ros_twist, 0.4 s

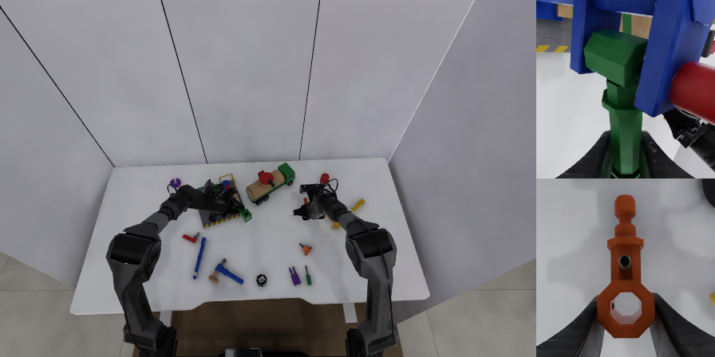R 425 -166 47, 29 12 -95, 15 -99 -8, 30. L 400 89 136, 22 -69 -69, 42 -57 70, 18. Camera -105 -28 1071, 56 1 -83, 2 -100 -1

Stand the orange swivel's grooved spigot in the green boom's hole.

right_twist: {linear: {x: -0.056, y: 0.048, z: 0.069}, angular: {x: 0.34, y: 0.39, z: -0.45}}
right_gripper: {position: 0.000}
left_twist: {linear: {x: 0.000, y: 0.000, z: 0.000}, angular: {x: 0.00, y: 0.00, z: 0.00}}
left_gripper: {position: 0.000}
